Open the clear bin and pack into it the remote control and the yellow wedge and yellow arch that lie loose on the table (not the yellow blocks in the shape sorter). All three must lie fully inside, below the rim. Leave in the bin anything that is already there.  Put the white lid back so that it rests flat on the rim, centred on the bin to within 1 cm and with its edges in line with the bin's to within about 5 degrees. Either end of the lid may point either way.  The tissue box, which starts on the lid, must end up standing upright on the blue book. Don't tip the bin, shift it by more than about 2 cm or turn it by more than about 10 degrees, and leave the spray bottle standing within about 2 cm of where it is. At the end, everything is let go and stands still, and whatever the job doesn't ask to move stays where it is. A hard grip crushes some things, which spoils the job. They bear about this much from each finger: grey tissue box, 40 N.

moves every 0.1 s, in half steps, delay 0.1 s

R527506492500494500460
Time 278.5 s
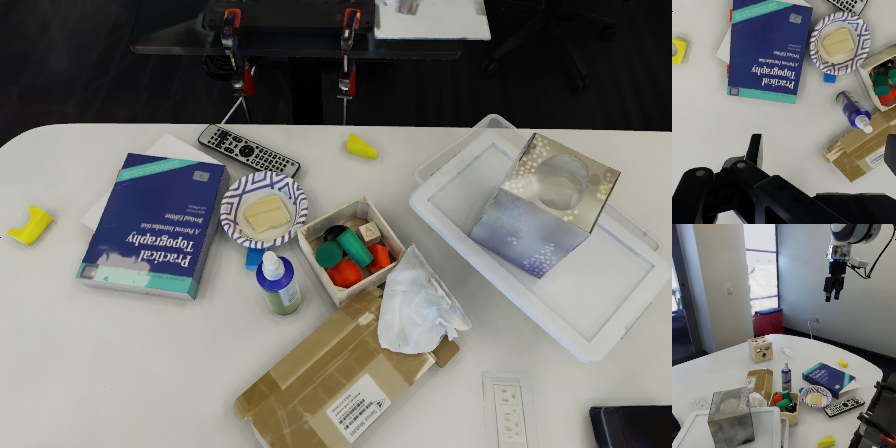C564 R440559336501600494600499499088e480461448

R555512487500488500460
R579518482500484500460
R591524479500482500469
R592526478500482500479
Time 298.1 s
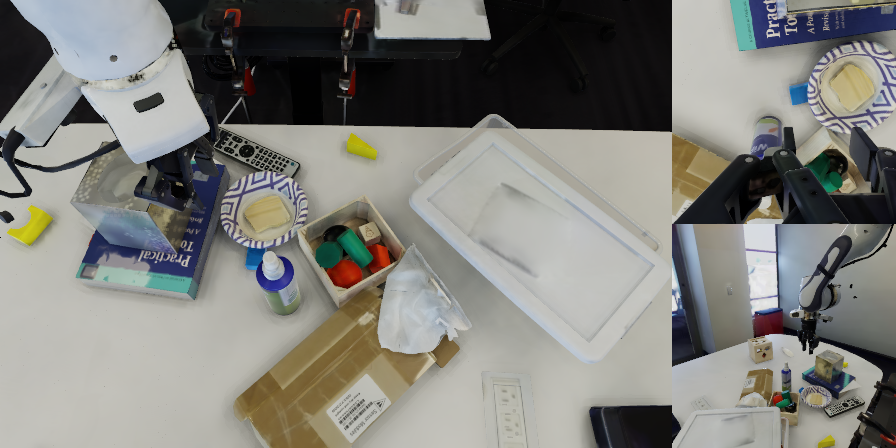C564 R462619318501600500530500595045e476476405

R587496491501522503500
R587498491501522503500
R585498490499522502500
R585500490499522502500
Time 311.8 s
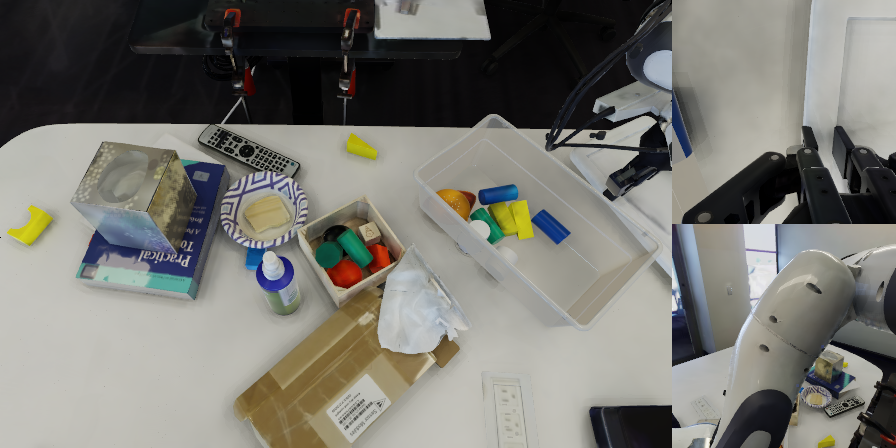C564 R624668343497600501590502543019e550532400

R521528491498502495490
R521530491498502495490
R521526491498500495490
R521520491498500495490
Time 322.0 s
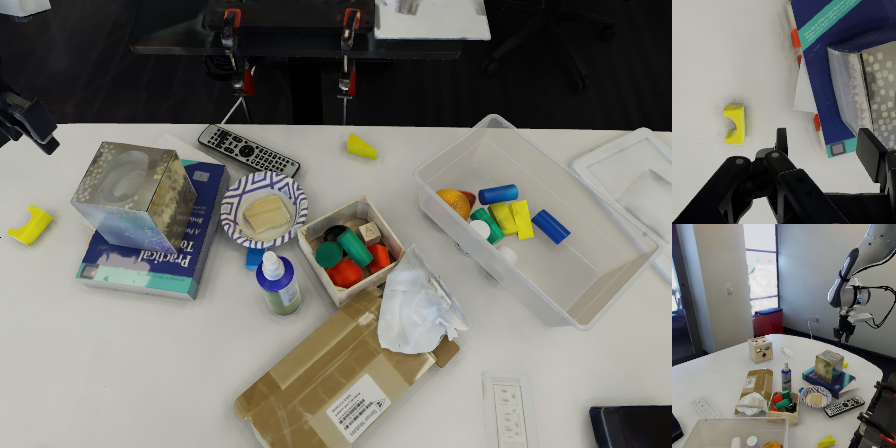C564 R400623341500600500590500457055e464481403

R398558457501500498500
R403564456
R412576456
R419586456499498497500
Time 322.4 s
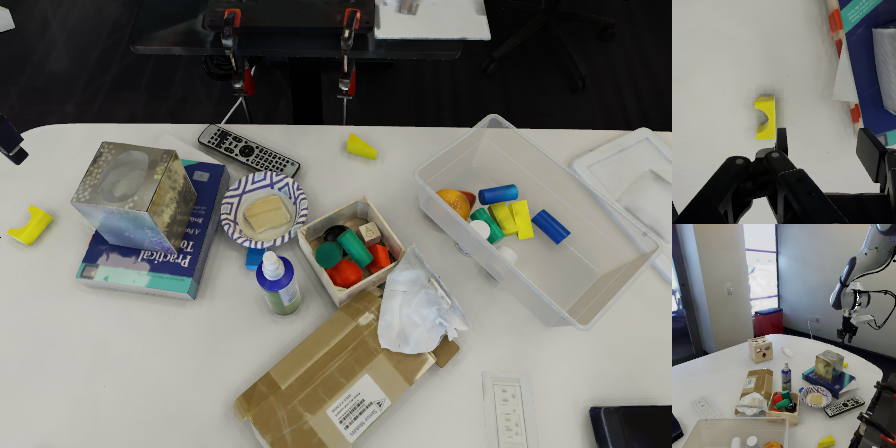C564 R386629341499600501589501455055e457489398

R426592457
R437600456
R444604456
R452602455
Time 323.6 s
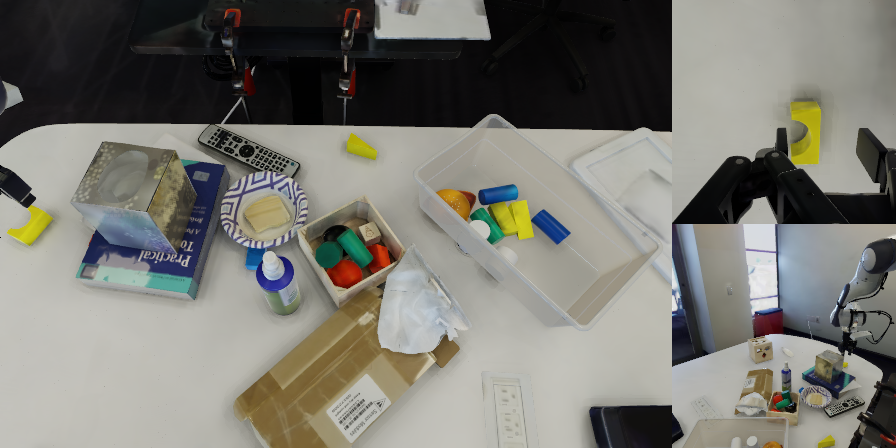C564 R374656340501600503589501454055e444512389

R484540464
R485538465
R485538465
R487532465
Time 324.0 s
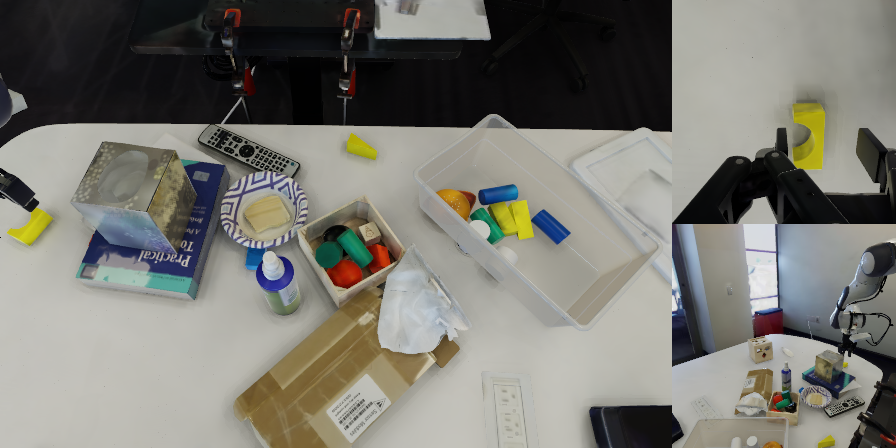C564 R373659340500600503589501454055e443515388

R487528465
R487522465
R489520466
R489518466
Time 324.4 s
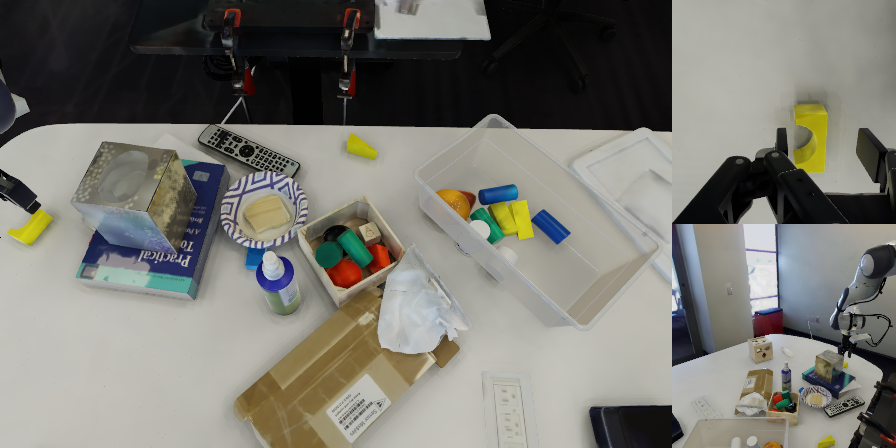C564 R373660340500600503589501454055e443516388

R489518466
R489516471
R487510474
R488502480
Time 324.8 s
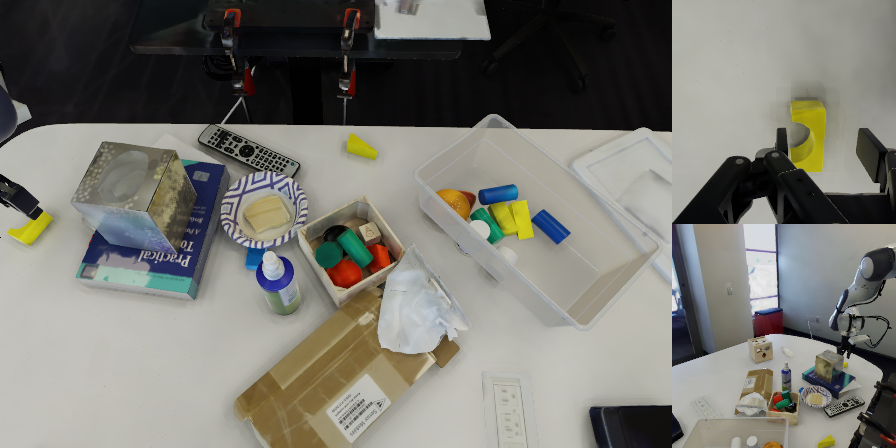C564 R373663338501600502589500455055e442518388

R492496486
R497492494
R501494498
R504496502
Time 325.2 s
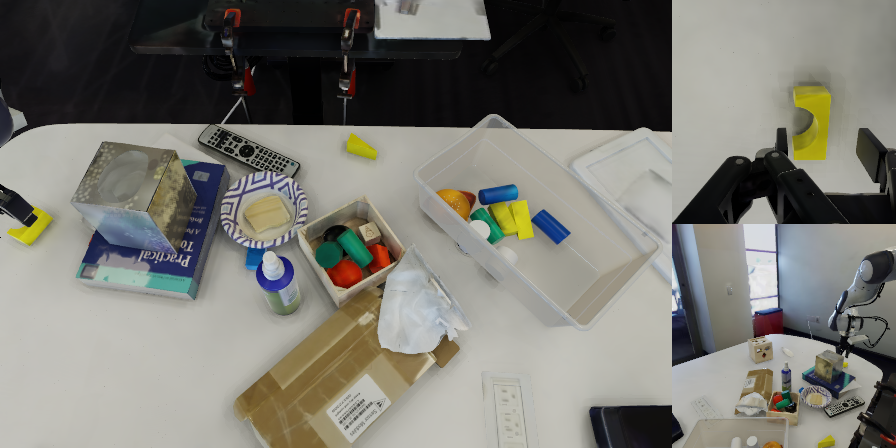C564 R371663335500600500590500456055e441520388

R504496505
R506496506
R506496506
R506496506
R506496506
R506496506
R506496506
R504496505
R504496505
R503496504
R504496502
R502496501
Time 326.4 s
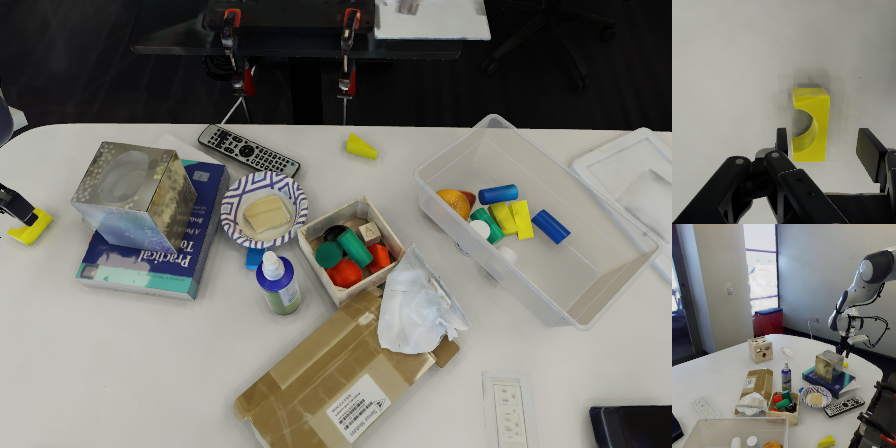C564 R371663335500600501590500456055e441520388

hold
hold
hold
hold
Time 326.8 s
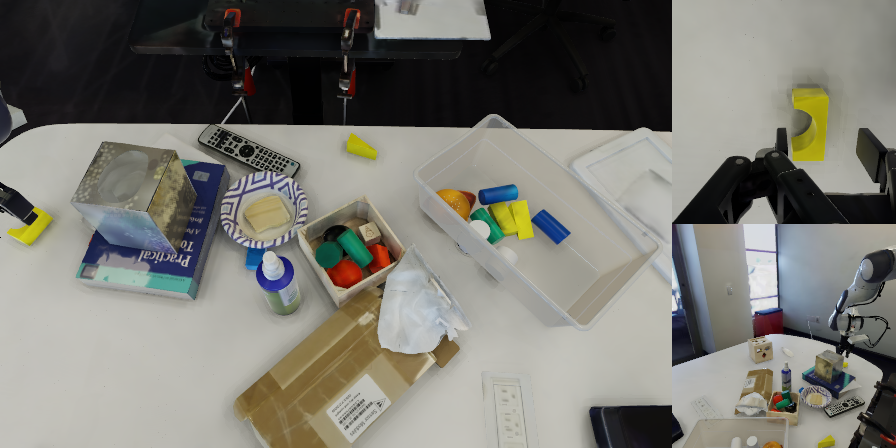C564 R371663336501600500590500456055e441520388

hold
R498518499
R498534499
R498544499
R495550497
R489550496
R482546490
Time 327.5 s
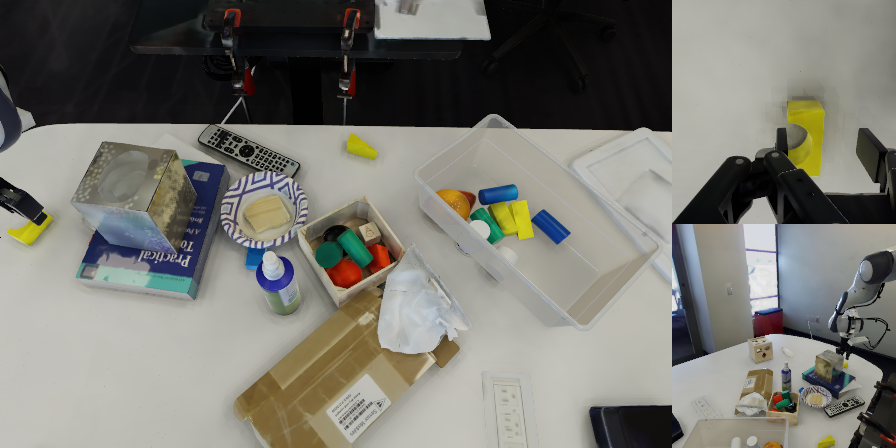C564 R374667337502600502590499456055e441521387

R478542486
R475540484497500505500
R476540482497500505500
R476540482497500505500
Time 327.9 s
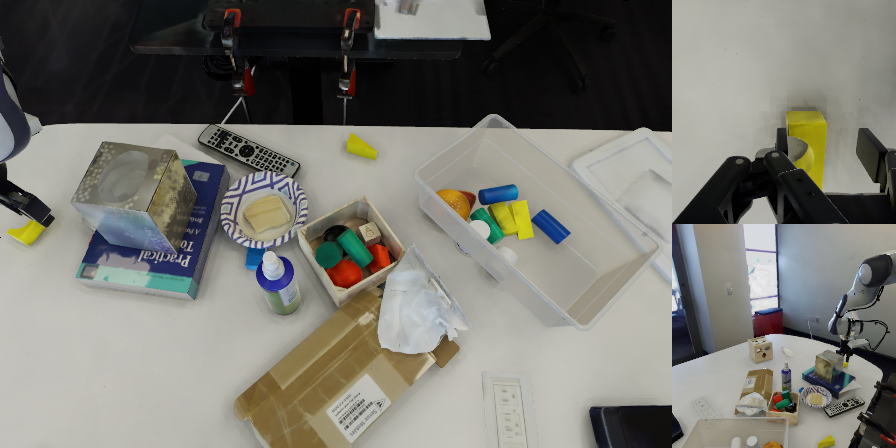C564 R374669338503600503590499456055e440524387

R477534483495500504500
R476530485495500504500
R476524485494500506500
R476520485494500506500
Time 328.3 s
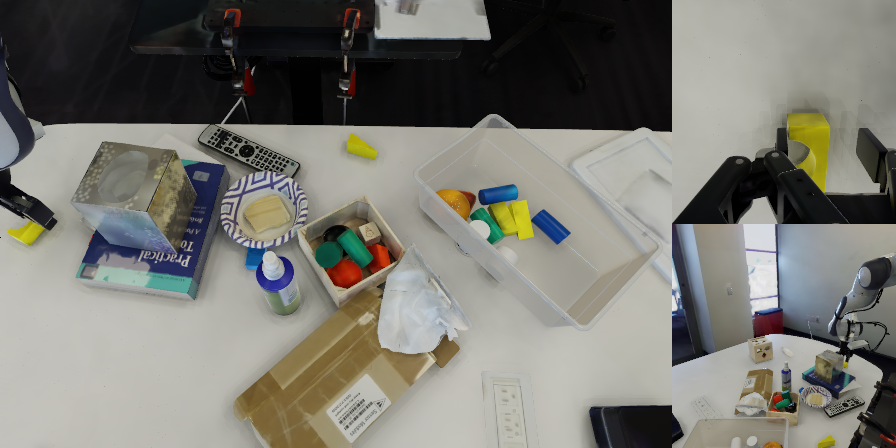C564 R374672337503600503590499456055e440526387

R479520484495500504500
R481520485497500505500
R483520489
R488516493
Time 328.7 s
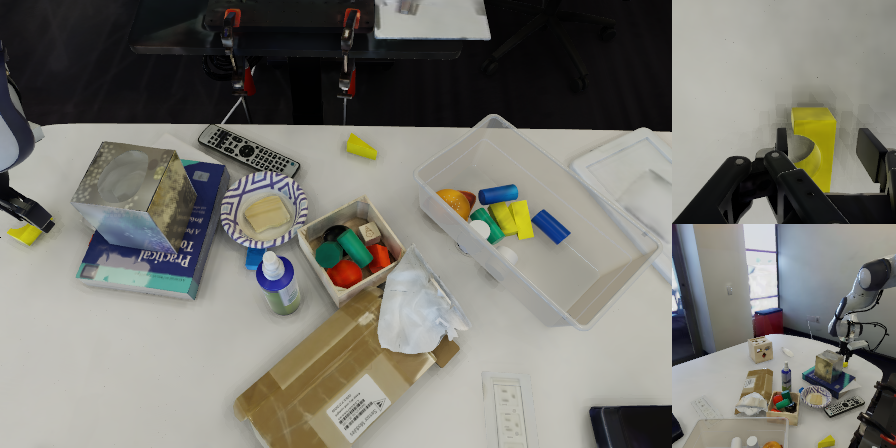C564 R372673336501600502590500457055e439527387

R493510496
R497502496
R499496497
R501494498
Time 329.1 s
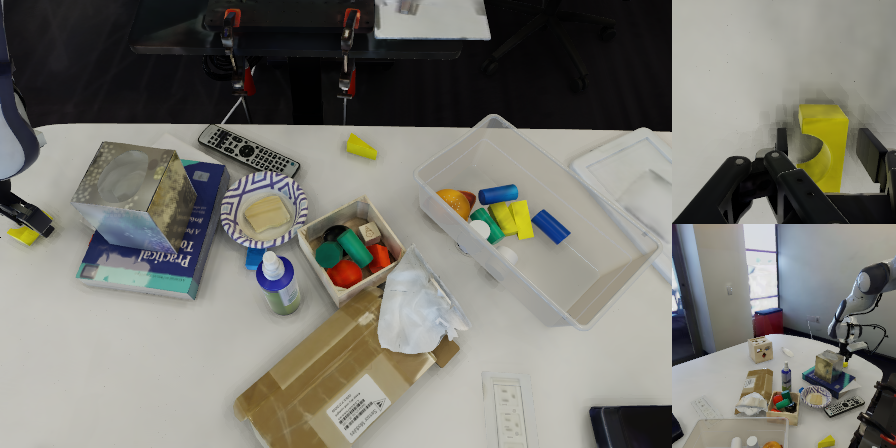C564 R371675336500600501590501457055e439530386

R502494501
R503496504
R504496505
R504496505
R504496505
R504496505
R504496505
R504496505501502498460
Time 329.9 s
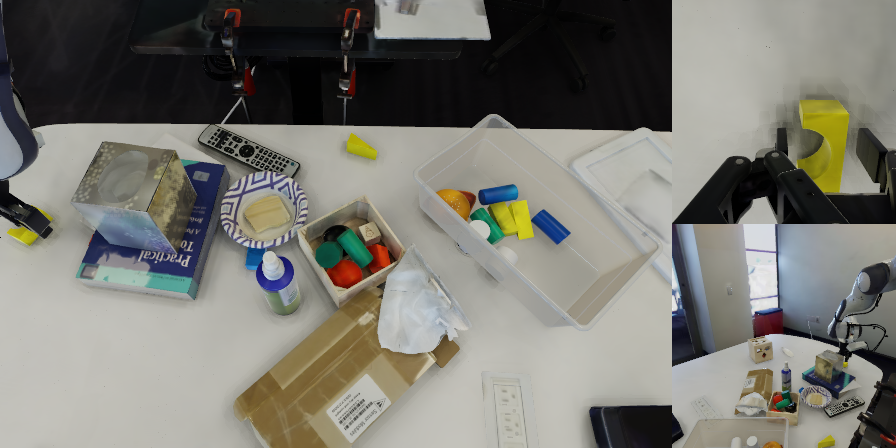C564 R371675335500600501590501457055e439530386

R504496505501502498460
R504496505501502498460
R504496505501502498460
R505496503501500498469
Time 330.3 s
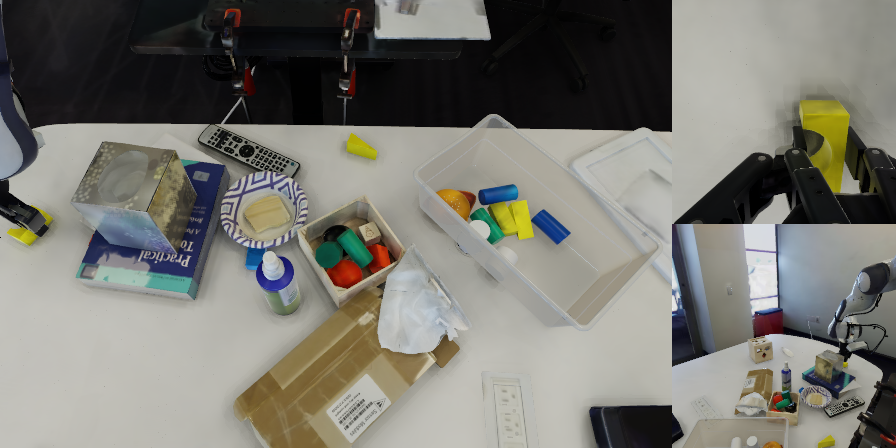C564 R371675335500600501590501456027e439530386

R504496502500500500478
R504496502500500500485
R502498501500500500485
R500498500500500500485
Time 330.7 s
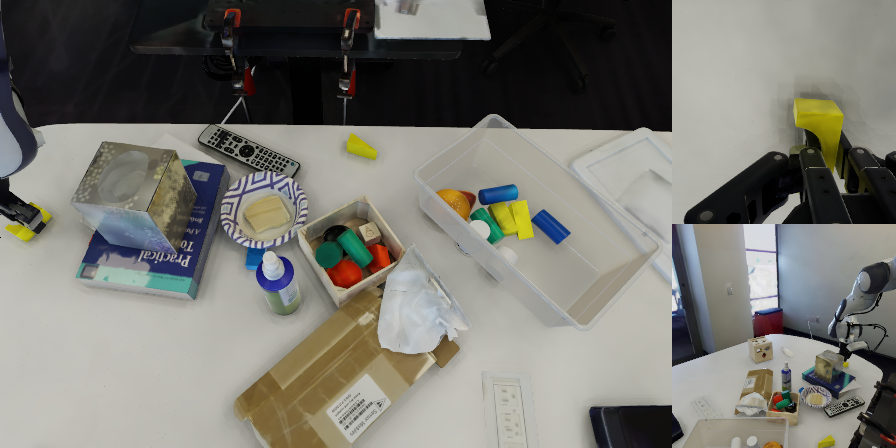C564 R371674336500600501590500456015e439529387

R501500498
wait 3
R501456498
R503412499
R510372499
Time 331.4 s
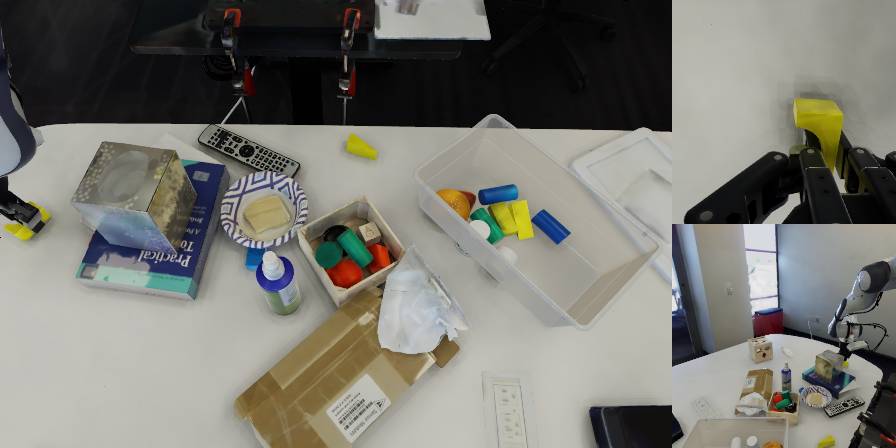C564 R371672335500600501590500456015e440527387

R520348502
R537344507
R552348513504496500490
R572362514504496500490
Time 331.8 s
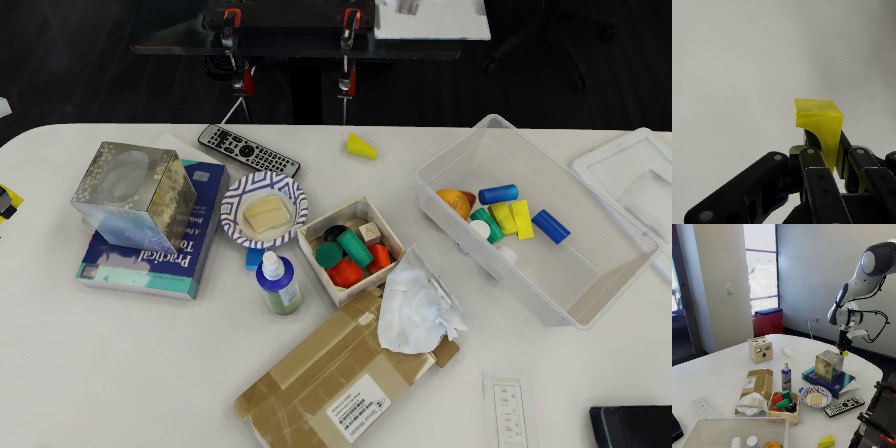C564 R373652332501600499590499456015e444512389

R584372514504494500490
R598388513504494502490
R606398510504492502490
R603418511504492502490
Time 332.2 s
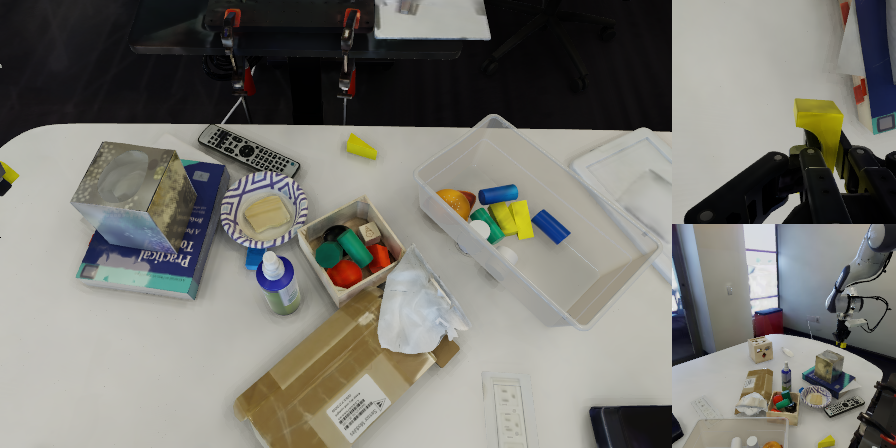C564 R386633331502600499591498458015e453496394

R597434510504492502490
R584448510504492502490
R578460508503490504490
R575466505503488504490
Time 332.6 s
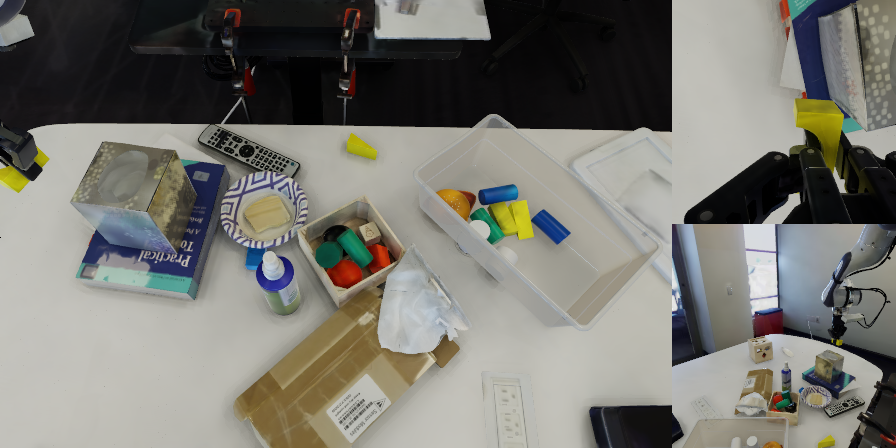C564 R402624331503600499593497463015e462485399

R572470501501488503490
R574474495500488504490
R575478493498486504490
R574480490497486505490
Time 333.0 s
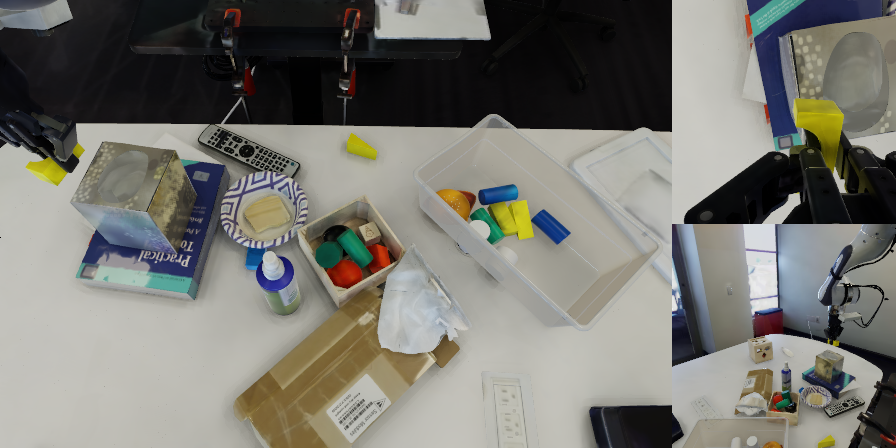C564 R417621331505600501595495469015e468480402

R576484487497484505490
R577488485495484504490
R573490483495482504490
R574494481495482504490
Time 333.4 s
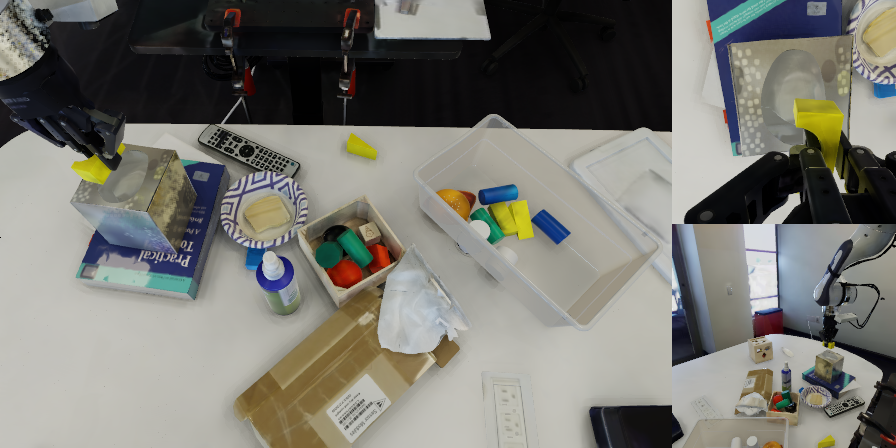C564 R431619330507600501597494477015e473477405

R574496481495480504490
R572498480495480504490
R573500479495478504490
R572500478495478502490
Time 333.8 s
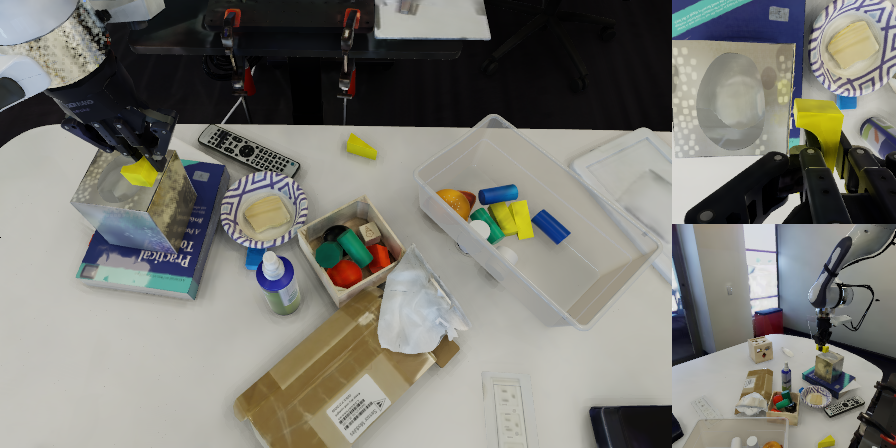C564 R448620329508600502599492488015e477475407

R570500477495478502490
R570500477495476502490
R573502476495476502490
R573502476495474502490
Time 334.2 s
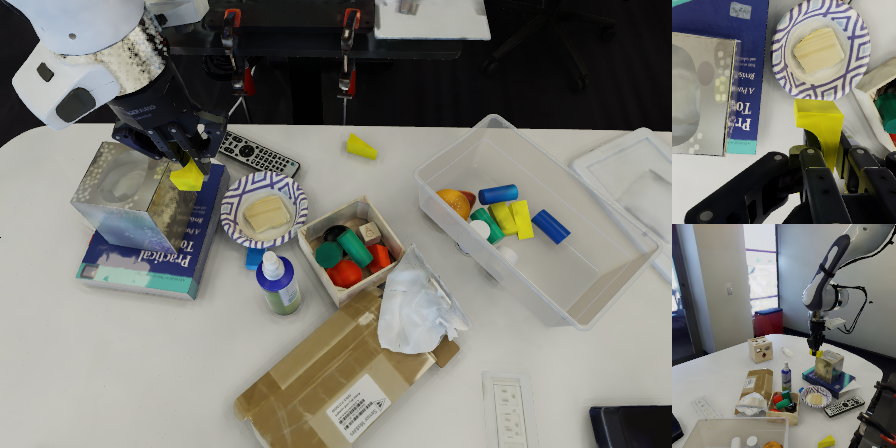C564 R460621328510599503599490497015e480474407

R574502474495474502490
R574502473493474501490
R571502471493474501490
R574504470493474501490
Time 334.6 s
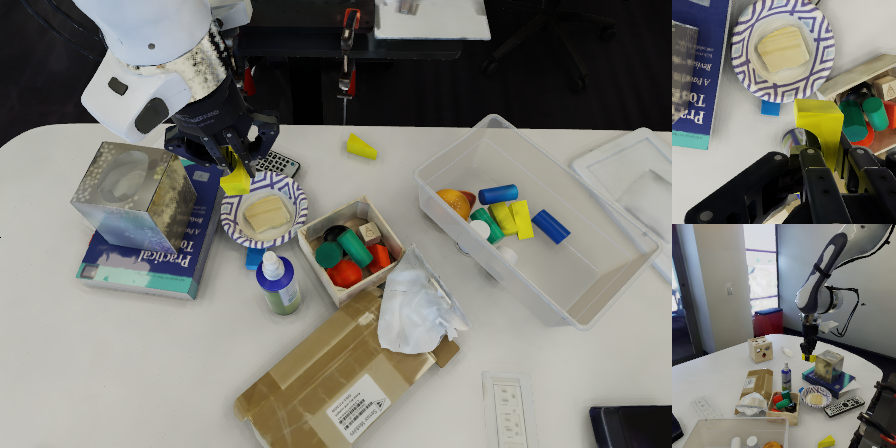C564 R476621327511599504599488510015e483474406

R575504468493474501490
R573506467495474502490
R575508464495474502490
R575510459495476502490
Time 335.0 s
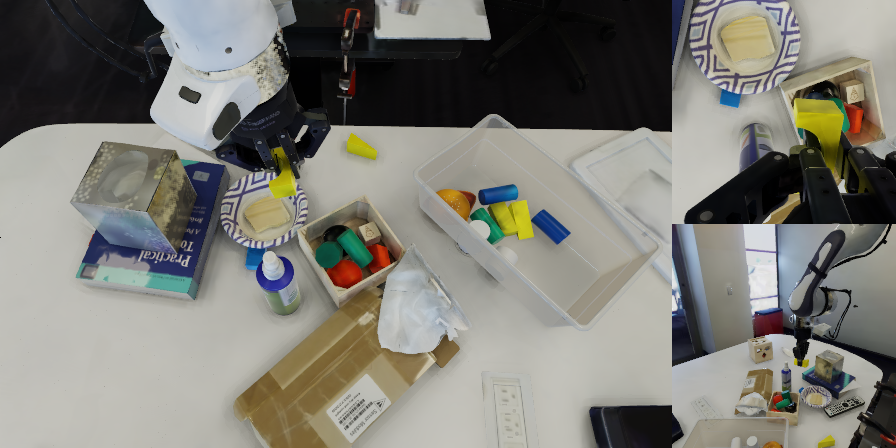C564 R490621326512599505597487521015e487474406

R574512456496476500490
R575516450496478500490
R578520449496478500490
R579522448496480500490
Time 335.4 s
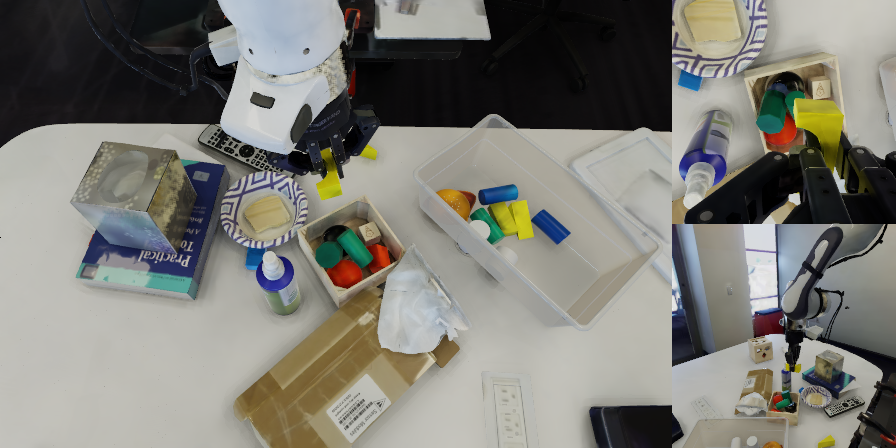C564 R502621325513599506594486530015e490475406

R581524449497480501490
R582524447498482499490
R582524447498484499490
R584526448500484500490
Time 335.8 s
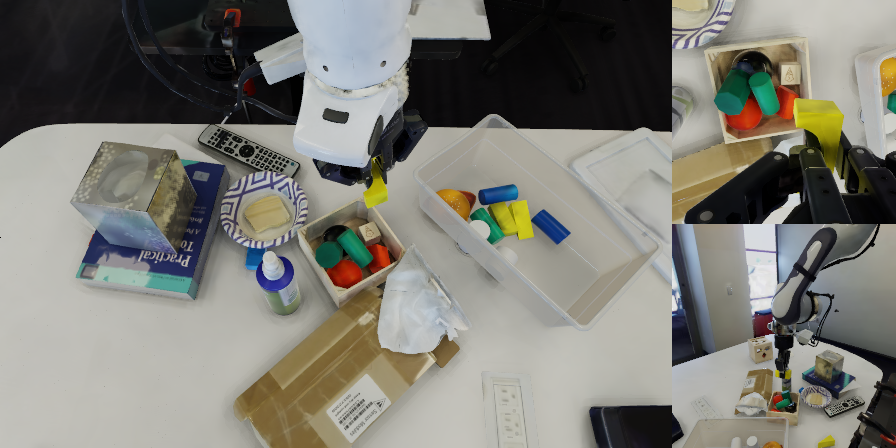C564 R516622323514599506591485539015e493477403

R585526449500486500490
R587528450500488500490
R589530451500490500490
R589532451500490500490
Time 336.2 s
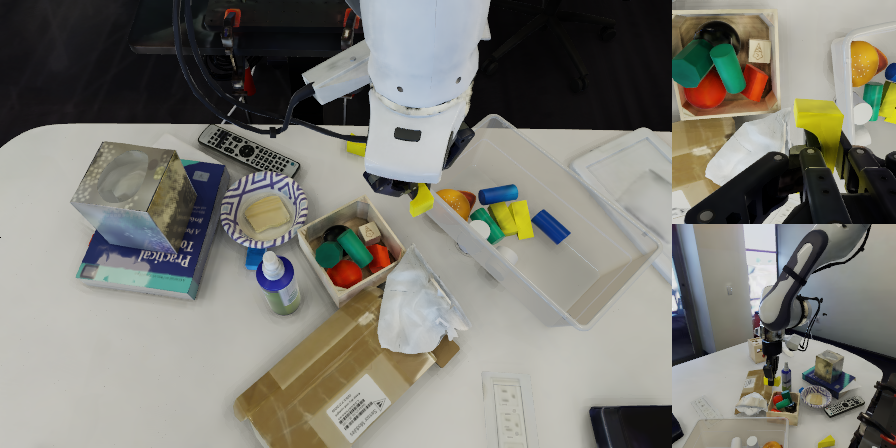C564 R530624321515599508587484546015e498480399

R586534451501490503490
R587536450501490503490
R589538451499492502490
R589540451500492500490
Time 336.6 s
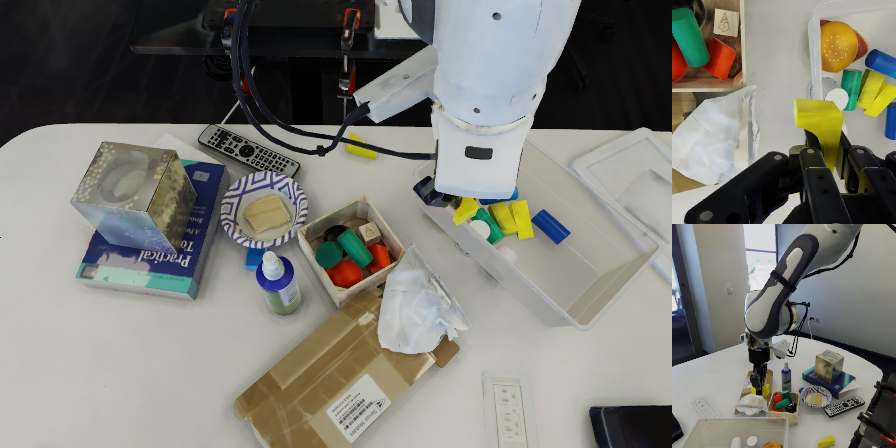C564 R543627319514599509584483551015e503485396

R591542452500494500490
R591546452500494500490
R588548452
R588552452499496502490
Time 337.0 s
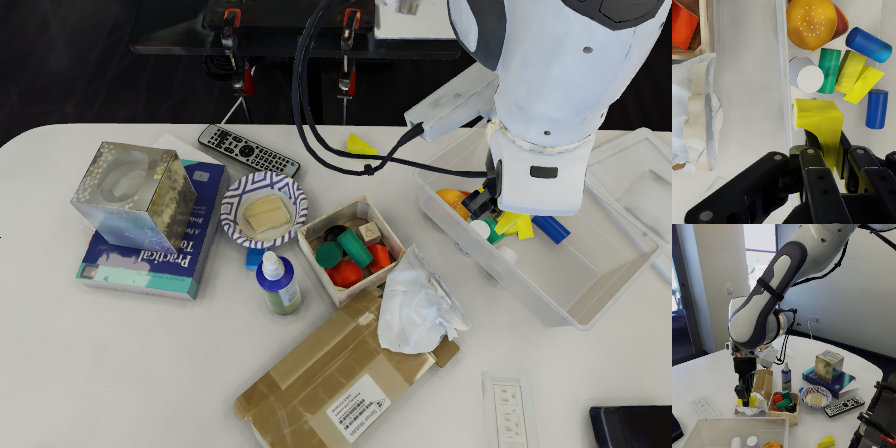C564 R557630317515598510582482555015e508490392

R587556454
R587556454501496503490
R586562456
R586568456
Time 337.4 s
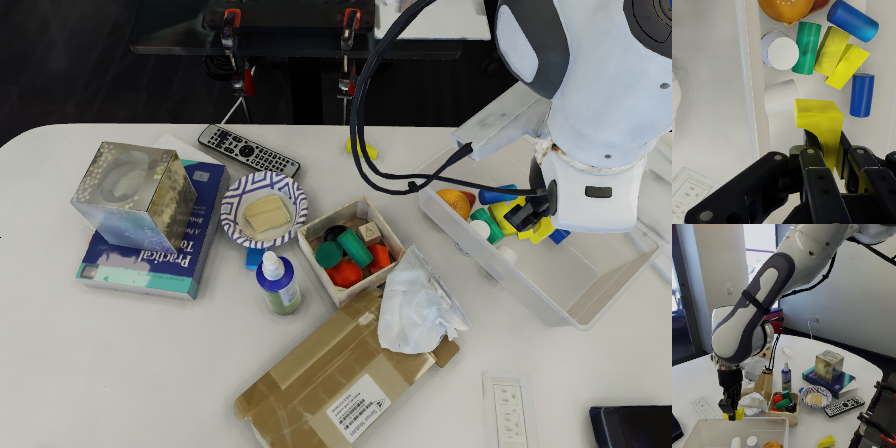C564 R570635315515598511580482557015e514498389

R581570456499498502490
R578578458
R575584459
R571588462
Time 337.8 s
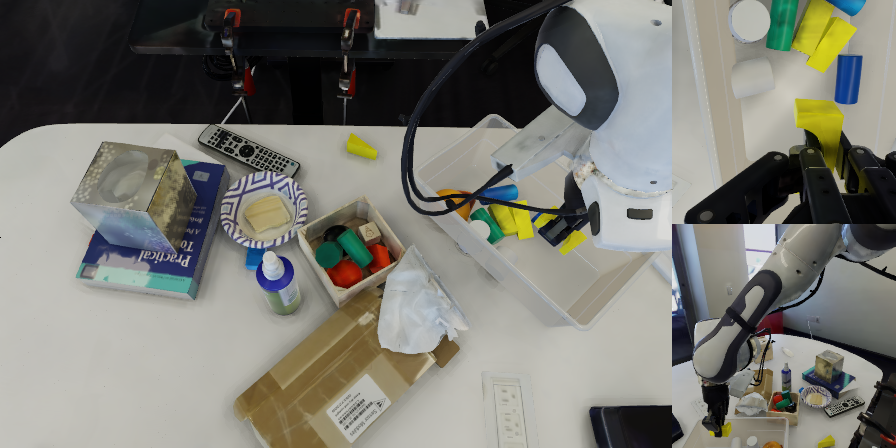C564 R582642314515598512579481558015e520507386

R563596464
R557602467
R548600467
R533582468
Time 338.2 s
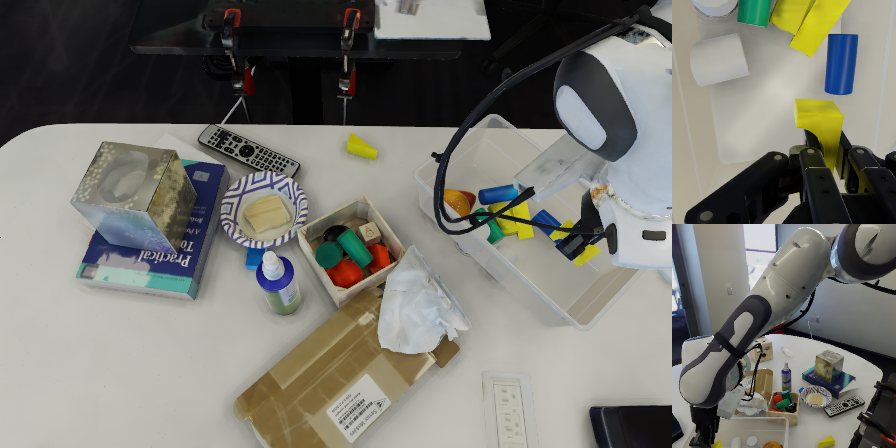C564 R592653314515598513579480558015e526519383

R522574469
R514566471
R508562473
R506558476
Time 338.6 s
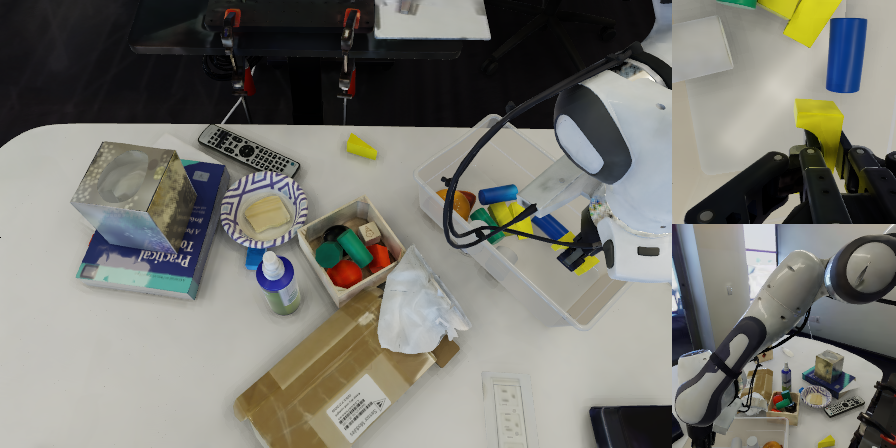C564 R596661313516598513579480558015e528528382

R504552477
R503548479495500504490
R503544479495500504490
R503542479495500504490
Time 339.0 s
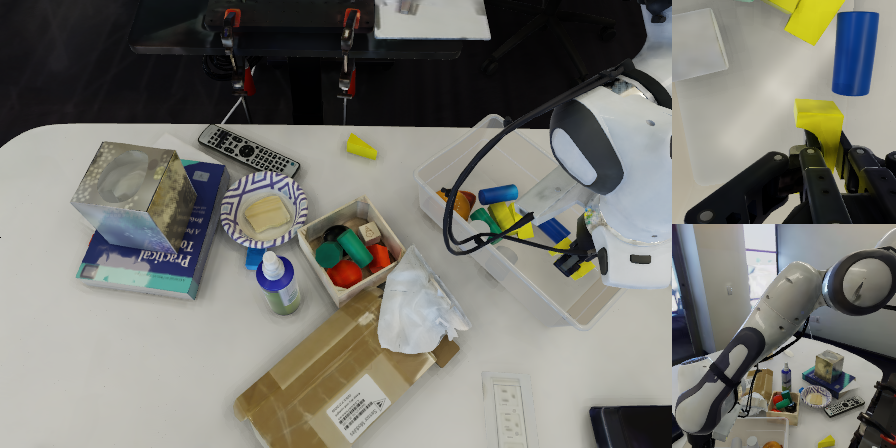C564 R597666313516598513579480558015e529533382

R501540478495500504490
R500540479495500504490
R497534480495500504490
R495530479495500504490
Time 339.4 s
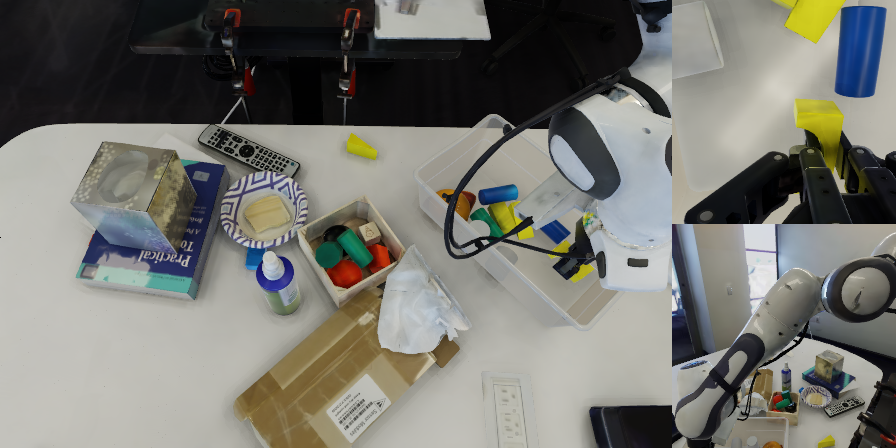C564 R598669313516598513579480558015e530536382

R495524479495502504490
R495522479495502504490
R494522481495500504490
R494522481
